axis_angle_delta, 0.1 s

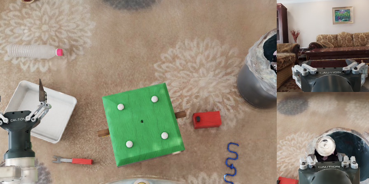R 562 -443 325, 58 17 -80, 29 -96 1, 68. L 379 317 538, 99 13 11, 13 -99 -1, 101. Camera 106 14 1238, 34 1 -94, 4 -100 0

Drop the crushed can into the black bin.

right position: 2.6 -4.2 -0.4; rotation: 0.07 -0.18 -0.98 5.7; gripper: 2.8
